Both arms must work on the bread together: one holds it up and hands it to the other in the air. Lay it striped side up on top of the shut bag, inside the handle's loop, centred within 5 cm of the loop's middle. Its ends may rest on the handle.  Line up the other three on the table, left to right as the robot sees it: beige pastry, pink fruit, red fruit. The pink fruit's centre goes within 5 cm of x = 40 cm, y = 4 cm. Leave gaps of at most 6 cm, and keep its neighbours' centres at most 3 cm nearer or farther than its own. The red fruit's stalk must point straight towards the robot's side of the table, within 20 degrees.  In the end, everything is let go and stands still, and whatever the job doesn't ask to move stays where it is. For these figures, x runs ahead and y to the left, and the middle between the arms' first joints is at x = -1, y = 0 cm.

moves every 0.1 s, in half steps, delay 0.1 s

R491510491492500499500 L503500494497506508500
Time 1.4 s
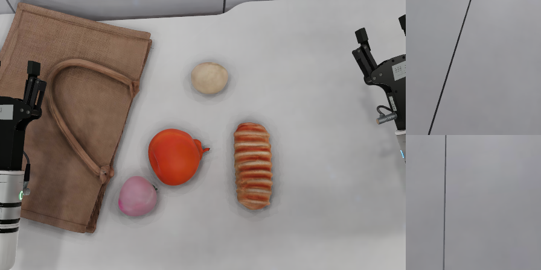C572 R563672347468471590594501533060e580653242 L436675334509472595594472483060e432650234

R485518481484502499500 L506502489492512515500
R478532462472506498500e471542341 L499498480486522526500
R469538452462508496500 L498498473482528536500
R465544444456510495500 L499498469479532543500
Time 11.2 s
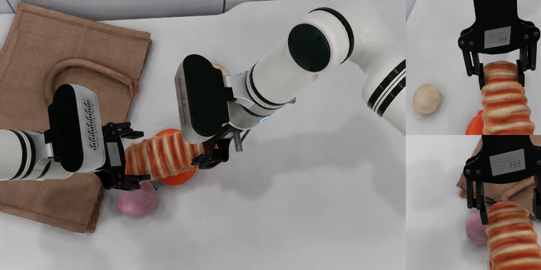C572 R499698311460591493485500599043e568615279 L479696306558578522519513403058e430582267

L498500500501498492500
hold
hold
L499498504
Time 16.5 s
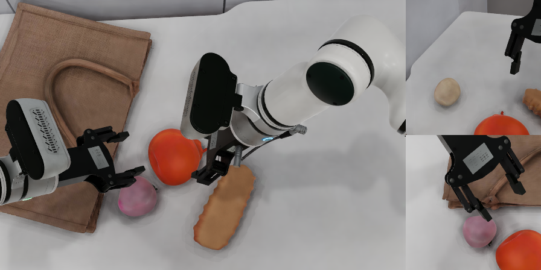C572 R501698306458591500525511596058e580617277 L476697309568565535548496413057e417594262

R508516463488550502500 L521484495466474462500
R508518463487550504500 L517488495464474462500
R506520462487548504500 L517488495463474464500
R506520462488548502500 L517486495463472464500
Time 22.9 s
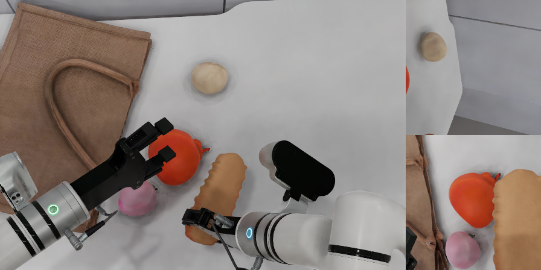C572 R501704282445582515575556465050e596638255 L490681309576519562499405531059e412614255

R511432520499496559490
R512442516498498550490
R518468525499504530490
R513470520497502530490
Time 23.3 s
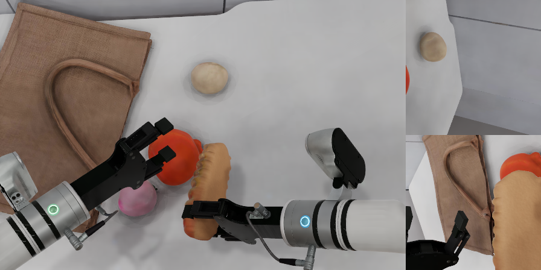C572 R501692283419558511552579468050e611634246 L490681309576519562499405531059e412614255

R504470513498500526490
R501462508492498535490
R497450504497492544490
R499454508493496545490
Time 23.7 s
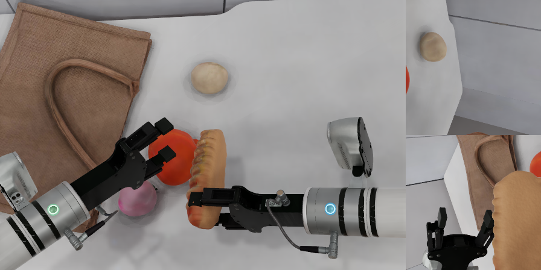C572 R501682286406535508531591471050e609640239 L490681309576519562499405531059e412614255

R498466502494494536490
R497470504496496528490
R496476501496496522490
R495480503497496518490
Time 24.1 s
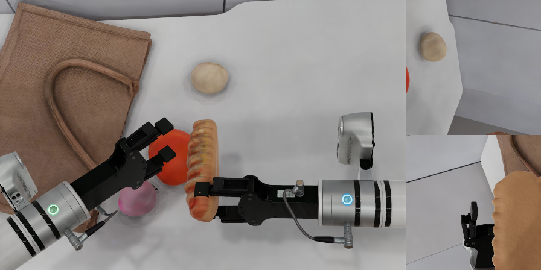C572 R501676286401514503512595470050e602646237 L490681309576519562499405531059e412614255

R497484504498498512490
R497486504500498510490
R498492500501498506490
hold
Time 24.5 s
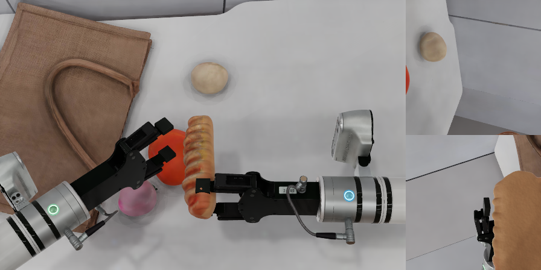C572 R501673287400507502506595470050e599648239 L490681309576519562499405531059e412614255

hold
hold
L506500501
L512500504502504502500
L518500503502506502500
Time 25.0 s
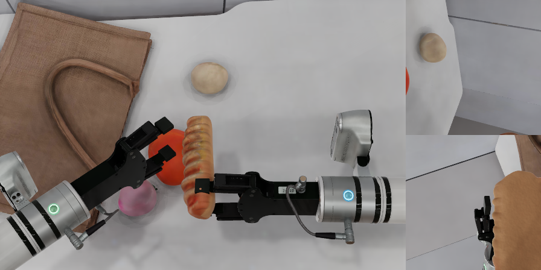C572 R501673287400507502506595470050e599648239 L491681309577519561500405531059e412614255

L518500501502506502500
L518500501502506502500
L514500500502506502500
L514500500
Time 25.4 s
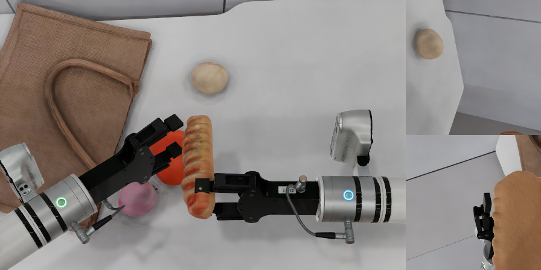C572 R501673287400507502506595470050e599648239 L494681310578520559503404529059e414614257

L514502498
L516502501
L518500501
L516500501
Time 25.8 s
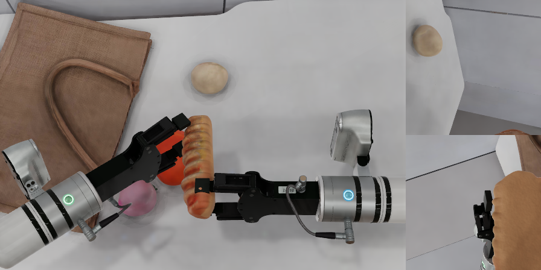C572 R501673287400507502506595470050e599648239 L496681311579520558503404529059e415614258

L516502499
L516502499
L518500499
L514500500
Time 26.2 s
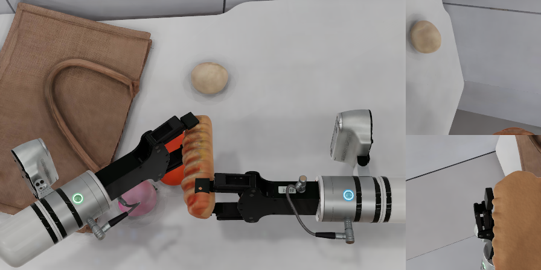C572 R501673287400507502506595470050e599648239 L499681311579520558503404529059e416614258

L514502498
L514504498
L512502498
L509502497
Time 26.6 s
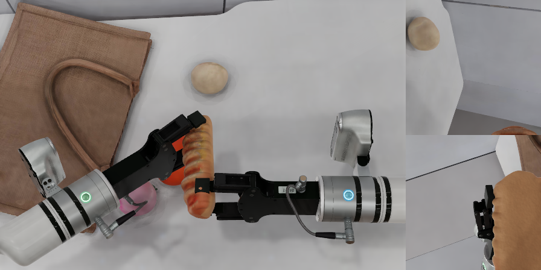C572 R501673287400507502506595470050e599648239 L501681311579520558503404529059e417615259

L504502499
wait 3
L503500494500500500493
L503498492500500500493
L501500494498500500486
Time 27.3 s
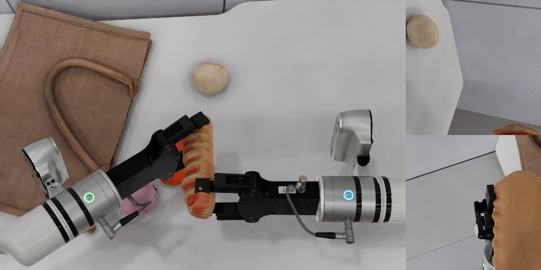C572 R501673287400507501506595470050e599648239 L502681311579520558503404529054e418615259

L499500496500500500486
L498502498500500500486
L500502498500500500486
L500502498500500500493
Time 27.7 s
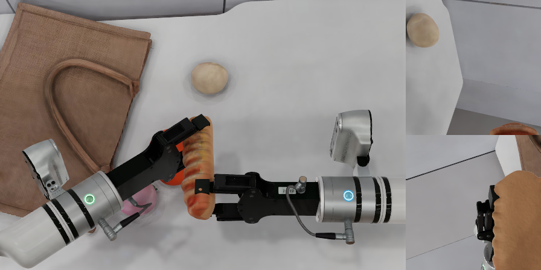C572 R501673287400507501506595470050e599648239 L502681311579520558503404529049e417615259

L500502498500500500493
L500502498500500500493
R502500502500502500514
R502500502500502500510
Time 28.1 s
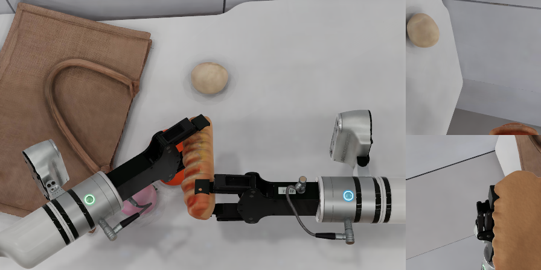C572 R501673287400507502506595470052e599648239 L502681311579520559503404529049e417615259

R502500502500500500506
hold
hold
hold
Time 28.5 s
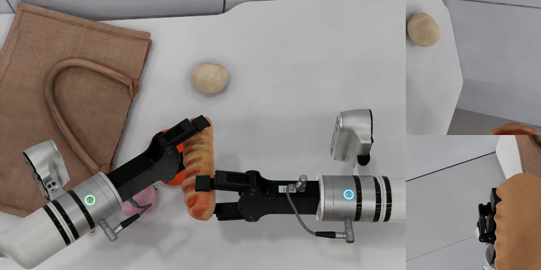C572 R501673287400507502506595470058e599648239 L502681311579520558503404529049e417615259

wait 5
R510500500
R520498499
R536498500
R546496501
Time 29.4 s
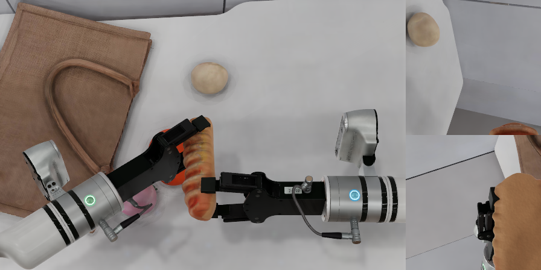C572 R505673286400507501506595470059e600647239 L502681310579520558503404529049e417615259

R546504505
R539516506499502496500
R524532514500500488500 L489498506499500506490
R509540520503498482500 L480500511500500514490
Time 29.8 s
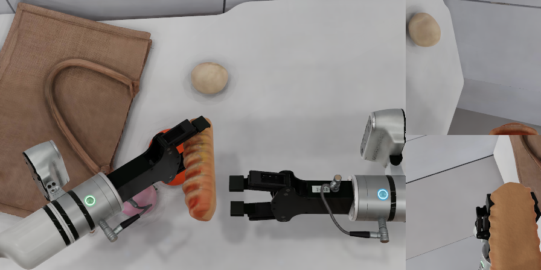C572 R512676288400510502509595470059e603645240 L501682310579522558504405530049e417612259

R495546521506496475500 L462500522499500528490
R489548520507494467500 L451500529498500536490
R484546522510494463500 L434500544501498547490
R482544523512494463500 L425504549502498553490
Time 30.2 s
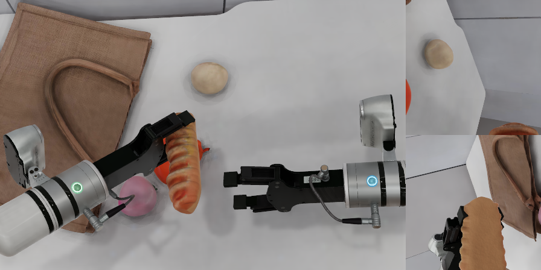C572 R511686292405531499531592474059e603641245 L492684315570542557529409531049e417600261

R478542523512494463500 L425508553499498555490
R476540522512492461500 L429510553499498555490
R474540522514492462500 L435512552499498555490
R474538524514492462500 L439514551497498554490
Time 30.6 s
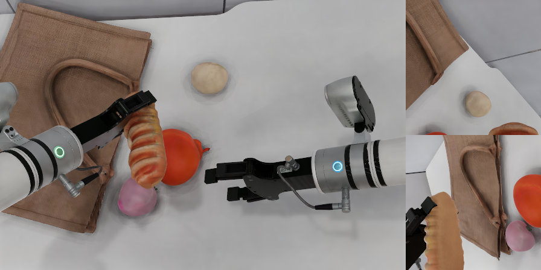C572 R506696296418557498556581482059e602635254 L475688324546567558563429533049e425583265

R472538524512492463500 L447518552497500554490
R470536523514492464500 L453520553500502553490
R470536522514492464500 L458528550500502553490
R466534521512490463500 L460534546497502554490
